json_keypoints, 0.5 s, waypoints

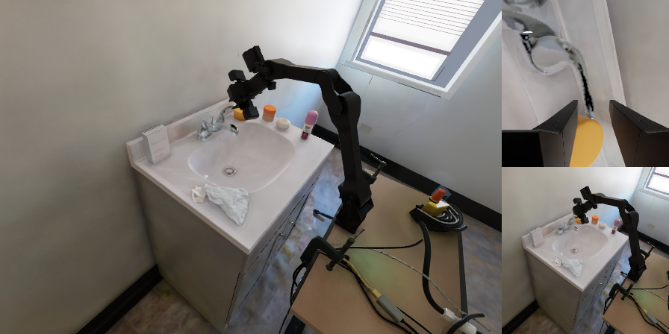R 562 -104 92, 64 0 -77, 74 -27 61, 28. Camera 70 576 519, 35 -66 -66, -80 -57 15
{"arm": {"points": [485.0, -103.8, 184.4, 543.9, -97.5, 77.3, 579.2, -110.3, 106.5]}}

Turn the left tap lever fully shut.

{"arm": {"points": [470.1, -104.0, 203.4, 529.0, -97.7, 96.4, 564.4, -110.4, 125.7]}}
